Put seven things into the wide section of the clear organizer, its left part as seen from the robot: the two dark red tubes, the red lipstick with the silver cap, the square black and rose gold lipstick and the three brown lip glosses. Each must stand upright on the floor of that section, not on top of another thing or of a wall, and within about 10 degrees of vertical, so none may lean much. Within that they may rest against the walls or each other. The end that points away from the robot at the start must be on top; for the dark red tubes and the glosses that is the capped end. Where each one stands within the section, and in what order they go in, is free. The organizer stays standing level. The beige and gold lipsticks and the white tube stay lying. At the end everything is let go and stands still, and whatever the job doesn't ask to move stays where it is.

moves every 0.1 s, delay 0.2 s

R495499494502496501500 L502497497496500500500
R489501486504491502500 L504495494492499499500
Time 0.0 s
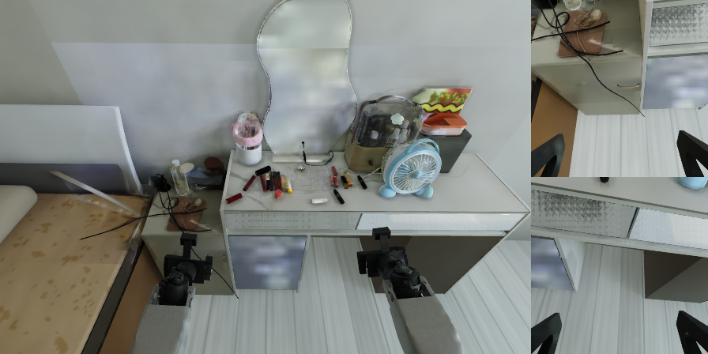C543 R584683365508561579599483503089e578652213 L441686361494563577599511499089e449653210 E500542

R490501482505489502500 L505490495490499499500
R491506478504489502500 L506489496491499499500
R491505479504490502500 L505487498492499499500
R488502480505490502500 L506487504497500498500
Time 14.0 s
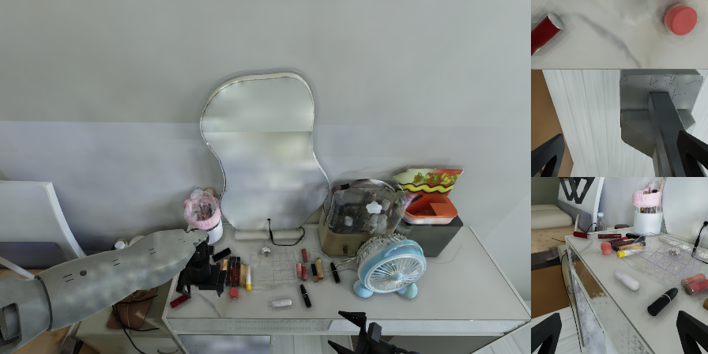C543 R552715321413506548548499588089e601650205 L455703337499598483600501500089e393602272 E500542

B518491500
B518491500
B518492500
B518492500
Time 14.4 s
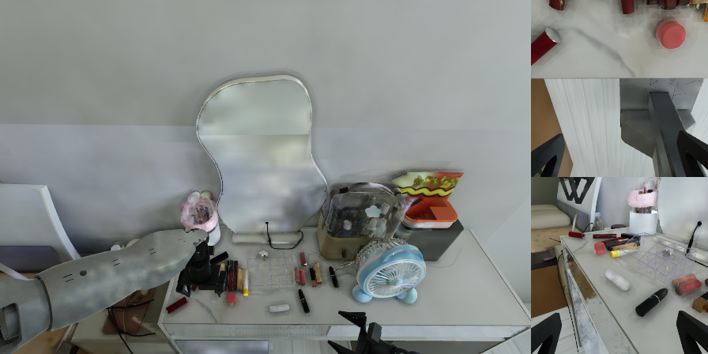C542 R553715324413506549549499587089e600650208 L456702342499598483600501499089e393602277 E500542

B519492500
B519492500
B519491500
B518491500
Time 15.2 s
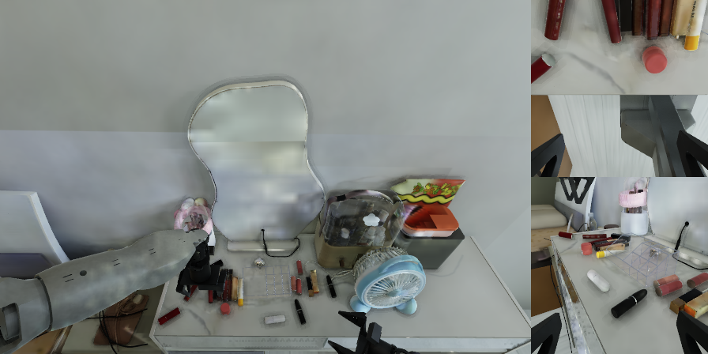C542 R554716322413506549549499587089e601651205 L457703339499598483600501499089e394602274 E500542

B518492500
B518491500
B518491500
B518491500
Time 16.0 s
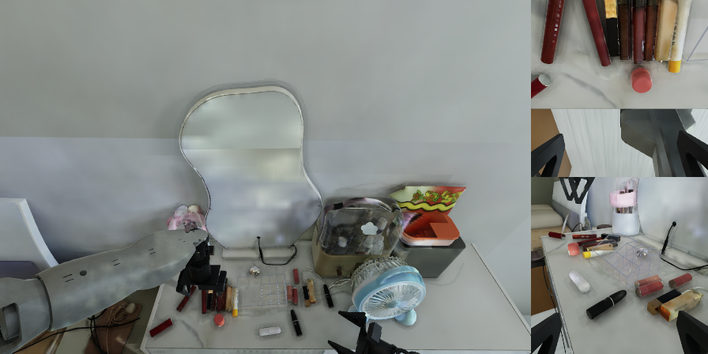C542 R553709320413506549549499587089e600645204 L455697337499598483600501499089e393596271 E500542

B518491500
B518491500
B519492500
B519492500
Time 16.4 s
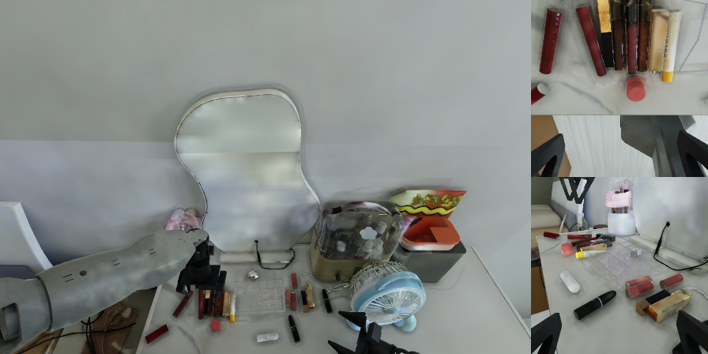C542 R551714319413506549549499587089e599649202 L454702336499598483600501499089e392601271 E500542

R500498501 B519492500
R501498501 B518491500
R501498501 B518491500
R501498501 B513493500
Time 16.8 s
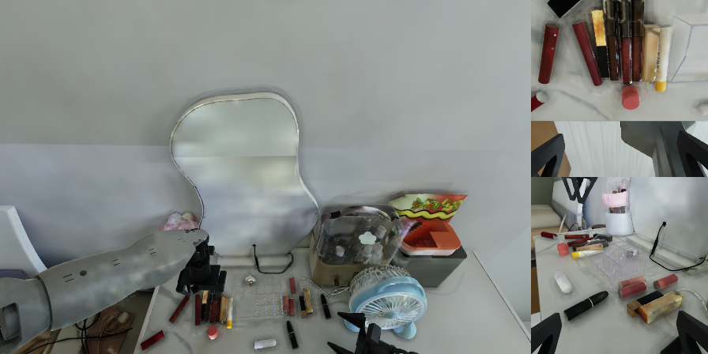C542 R552713319412506548548500588089e601648204 L456700337499598483600501499089e393599272 E500542

R501497502 B509495500
R501497502 B505497500
R501498502
R501498502
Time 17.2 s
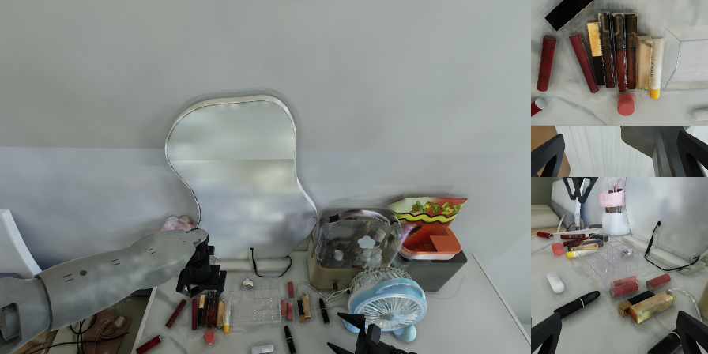C542 R549716317413506548548500588089e597650201 L453702336499599483600501499089e390602271 E500542

R501497502
R501497502 E576619
R501498501 E576619
R501498501 E542576
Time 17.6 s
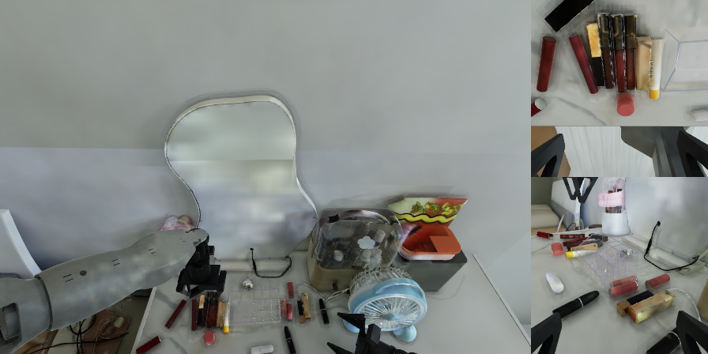C542 R549716317413506548548500588089e597650201 L453702335499599483600501499089e390602270 E502545

R501498501 E501516
R501497501
R501498501
R500498500 L491511500501497500460
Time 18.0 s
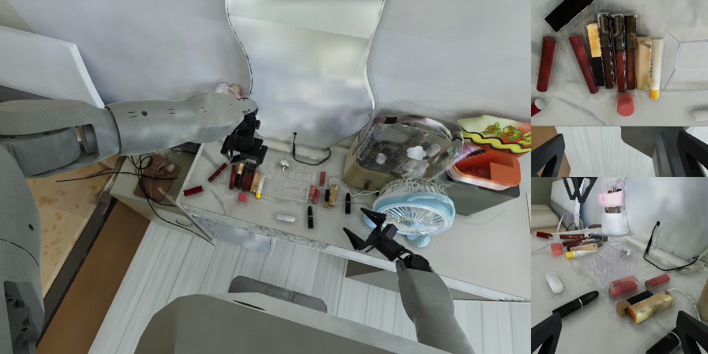C566 R569715308428506569569500572089e586650184 L481702351495599484596501473089e404601304 E515566

R500498500 L483523501502494500460
R500498500 L475532500502492500460
L481524495500494501467e497499497
L481523497500494501483e497499497
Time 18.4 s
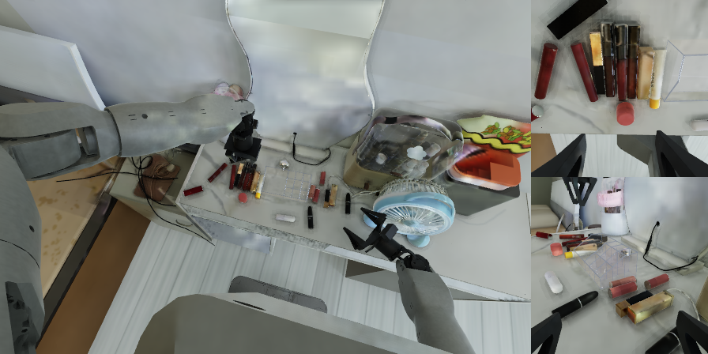C566 R570715308428506569570500572089e586650184 L479706353498599486598499478046e404602303 E515566

L482522504502493500495
L482521510504492499500
L483519501502495500500
L487519496499497500500
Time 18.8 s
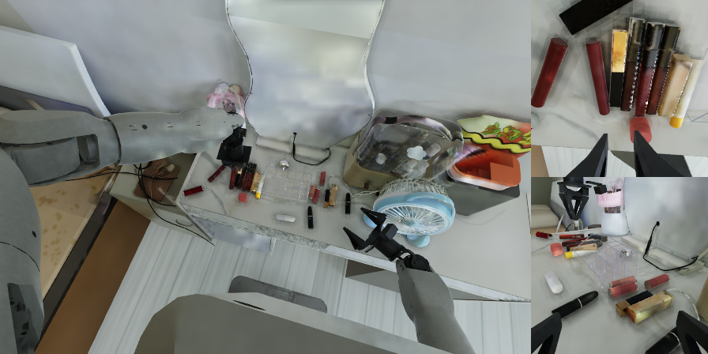C566 R570715308428506569570500572089e586650184 L472716352499599487599500487020e403604301 E515566

L491518498498498501500
L491515503498498501500
L497510502e507509496
L500508501499499500500e507509496
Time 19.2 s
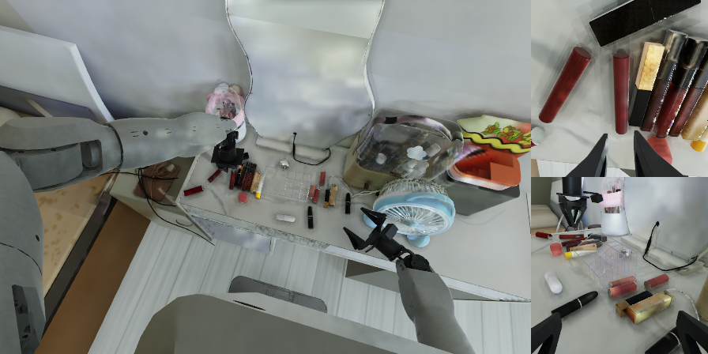C566 R570715308428506570570500572089e586650184 L467723353499599488600500492020e403606300 E515566

L500509498498499500500
L500509498497500501500
L500507500
L501506502498500500500
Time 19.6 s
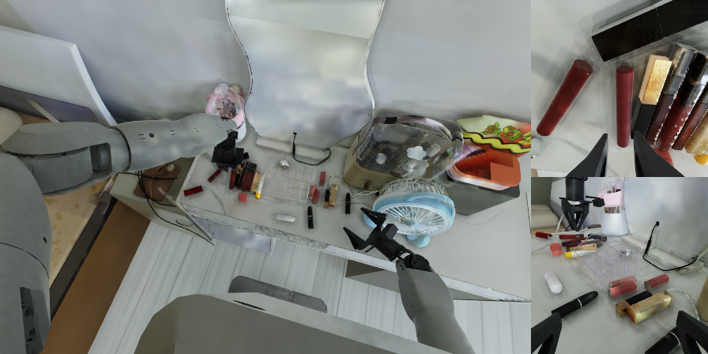C566 R570715308428506570570500572089e586650184 L466727355499599486600500493020e406609299 E515566

L501506501
L500504500
hold
hold
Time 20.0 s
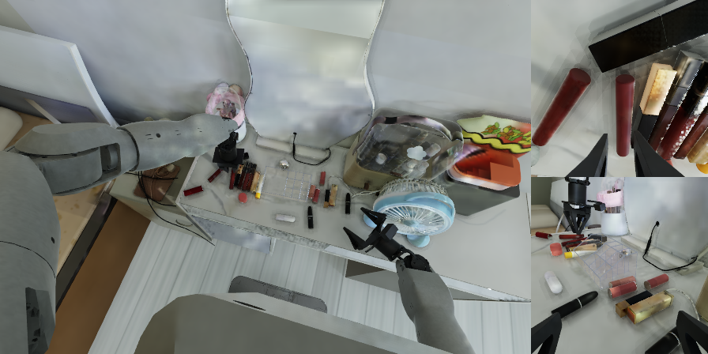C566 R570715308428506570570500572089e586650184 L466729356499599484600500494020e409611300 E515566

hold
hold
hold
hold
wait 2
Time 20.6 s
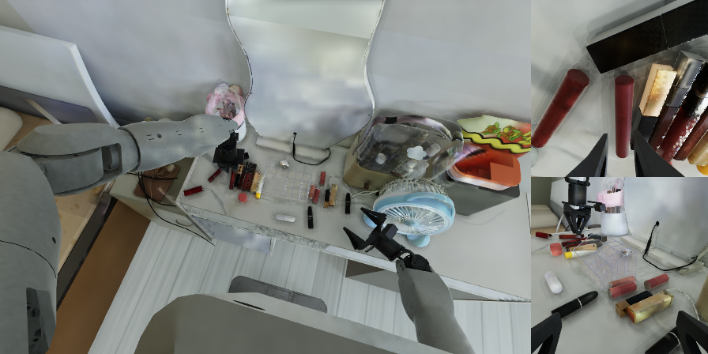C566 R570715308428506570570500572089e586650184 L466730355499599483600500494020e409611300 E515566

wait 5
L500502500499500500500
L500506500
L500508499499501500500
L501509497
L501508498
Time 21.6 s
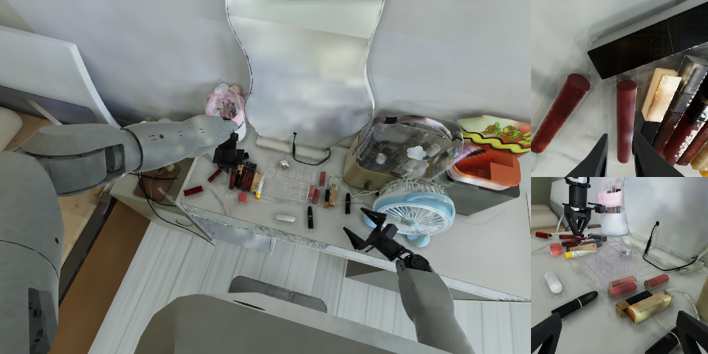C566 R570715308428506570570500572089e586650184 L466731356499599483600500494020e410612300 E515566

L500507499
L500505500
L500505500
L501503500
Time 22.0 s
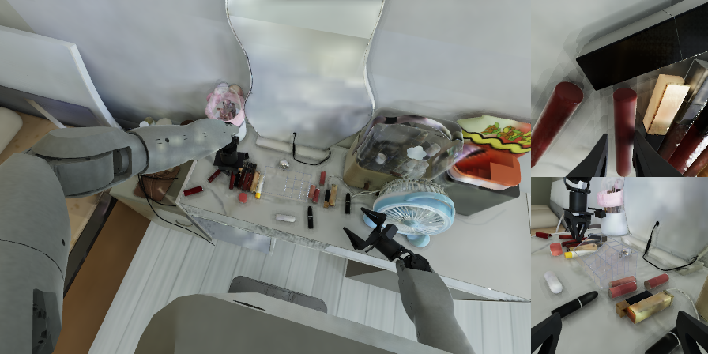C566 R570715308428506570570500572089e586650184 L466735355499598482600500493020e413614300 E515566

L500502499
L501500499500500500495
L500499500500500500495
L499498501500500500490
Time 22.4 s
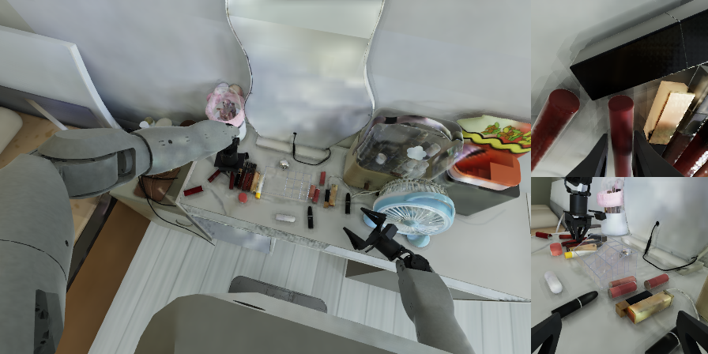C566 R570715308428506570570500572089e586650184 L467737355499598482600500493020e414614300 E515566

L499498500500500500493
L500498500501500500494e499502497
L500498500500500500495
L499499498500500500505
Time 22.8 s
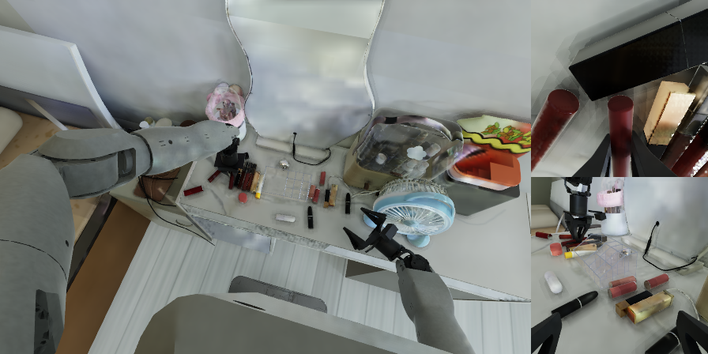C566 R570715308428506570570500572089e586650184 L467737355499598482600500492015e414615299 E515566

L499490499
L498481499
L500467498505500499500
L497459500509499499500
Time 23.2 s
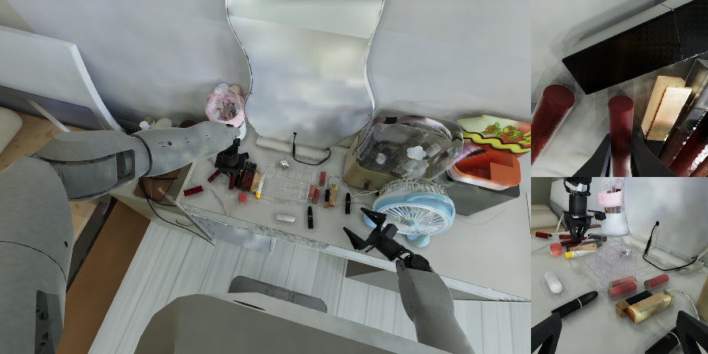C566 R570715308428506570570500572089e586650184 L467737354498598482600500492015e414615299 E515566

L498453500513500498500
L499454501515500499500
L507466498518502499500
L515477498519503498500
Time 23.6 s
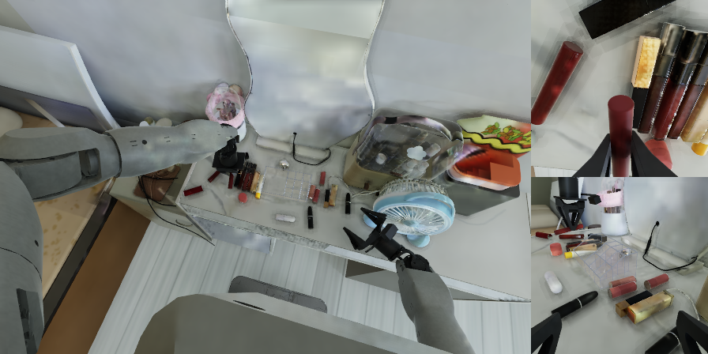C566 R570715308428506570570500572089e586650184 L468723351500600494600500492015e400608296 E515566

L521484496520504497500
L522488491519505497500e490503486
L519490491519505497500
L517490492518503496500
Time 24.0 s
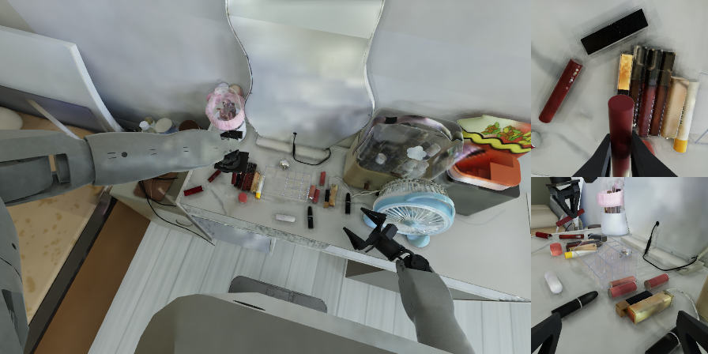C566 R570715308428506570570500572089e586650184 L473714351502597522599501487015e392605292 E515566

L517488496519503496500
L519488497519504496500
L521489494519504496500
L521490494519504496500
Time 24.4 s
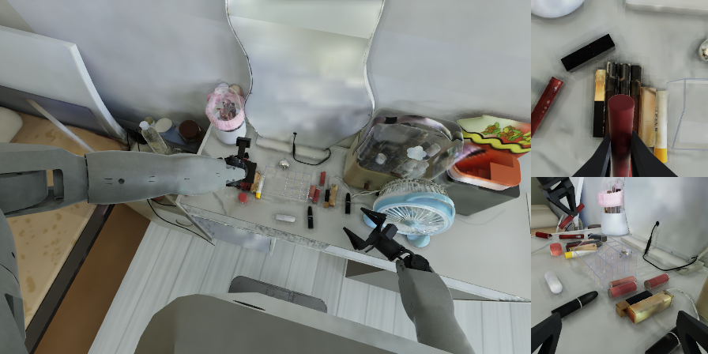C566 R570715308428506570570500572089e586650184 L480711349508588547598501482015e390607288 E515566

L522491493519504495500
L524490494519504494500
L523491494518503494500e507519483
L522492494518503494500e508522481
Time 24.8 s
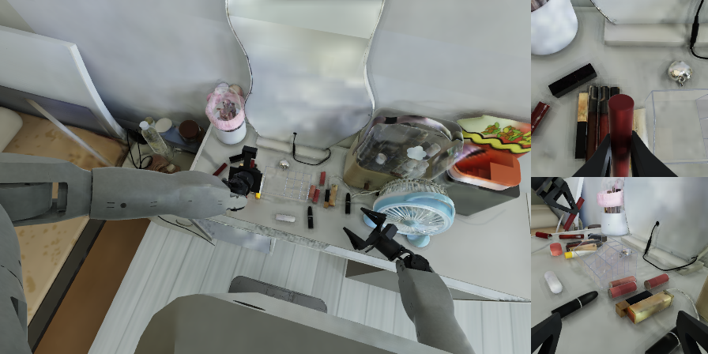C566 R570715308428506570570500572089e586650184 L487708347516571569597501476015e391611284 E515566

L521495492519503494500
L520498490518503495500
L521497492518503494500
L522493496519503493500e515525478
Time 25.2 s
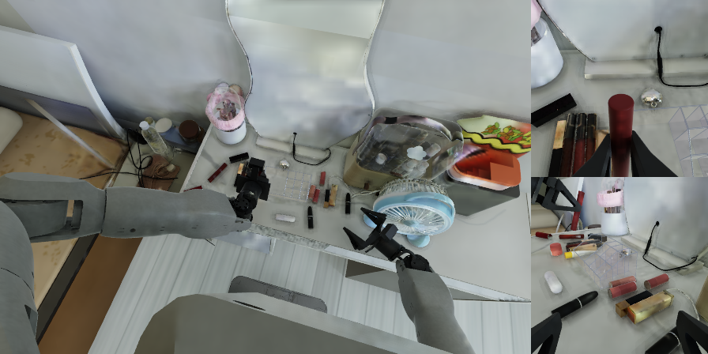C566 R570715308428506570570500572089e586650184 L496705344525548584596500471015e394618279 E515566

L522493497519503493500e516527473
L520496493519503492500e518528470
L518505487515503493500
L517507488514503494500
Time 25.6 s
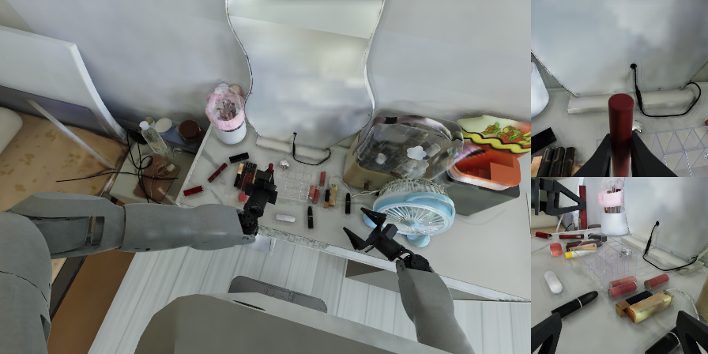C566 R570715308428506570570500572089e586650184 L504702344533521592594501466015e400627273 E515566

L512505499509501497500e518520475
L506505506503499499500e512516474
L501508507494498501500
L500517498487500505500
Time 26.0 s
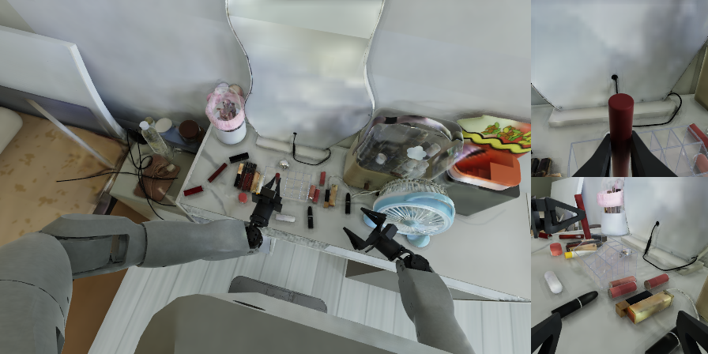C566 R570715308428506570570500572089e586650184 L509705341537504593593500463015e408635266 E515566

L498509499490500504500e495500488
L498500505e499504485
L496503504500498500500
L499511496
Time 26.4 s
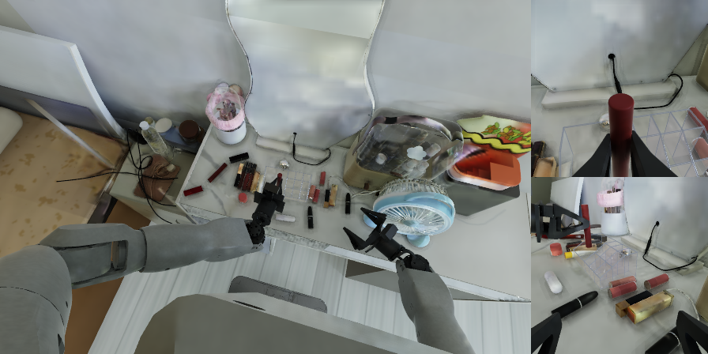C566 R570715308428506570570500572089e586650184 L510710342537517591593500462015e408637261 E515566

L501505498
L501501502e505504489
L501501504e505505488
L498505502
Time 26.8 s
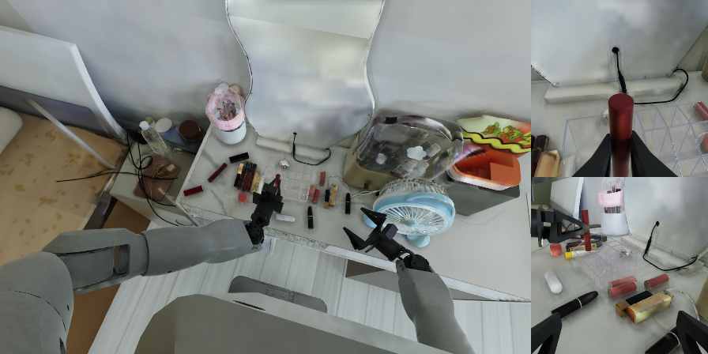C566 R570715308428506570570500572089e586650184 L509714341536518591593501463015e409638259 E515566

L500506499
hold
L500496503
L499495503
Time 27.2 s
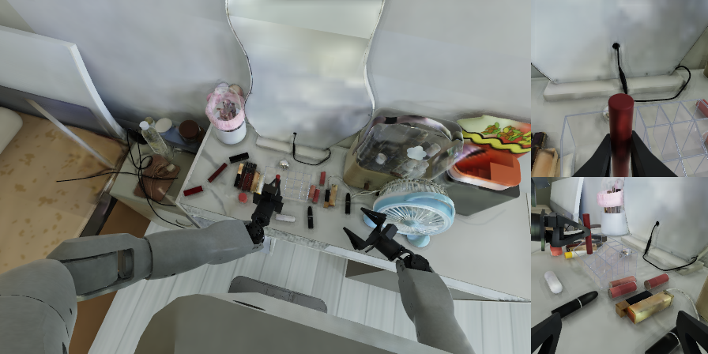C566 R570715308428506570570500572089e586650184 L509716342536518591593500463015e411640256 E515566

L499495503
L499495503
L499495503
L499496502
L500497502
L500498501
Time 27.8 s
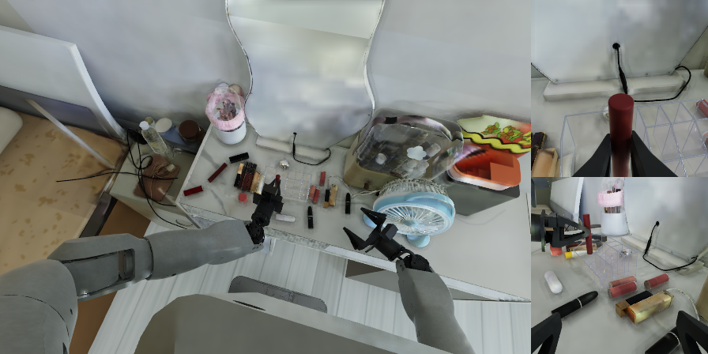C566 R570715308428506570570500572089e586650184 L509716342536518592593500463015e411641256 E515566

L500498501
L501497500
L501498500
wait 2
L500498500
L499498500
hold
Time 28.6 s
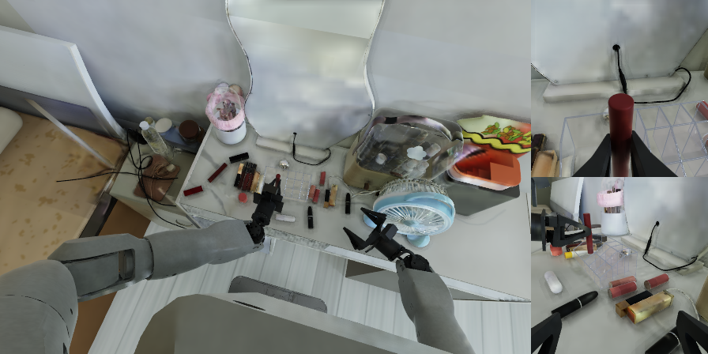C566 R570715308428506570570500572089e586650184 L509716342536517592593500463015e411641256 E515566

hold
L502499507
L505500514499501500500
L507501519
L508498522
L507499520e515503503
L507503515e515504500
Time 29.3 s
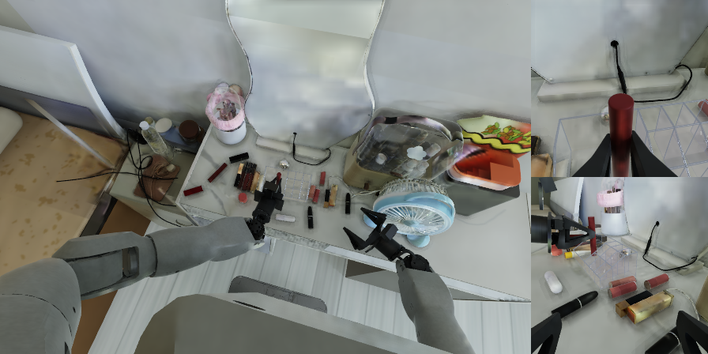C566 R570715308428506570570500572089e586650184 L510718344537519591592500462015e413641257 E515566

L505508507
L504511500
L503508499
L502505500
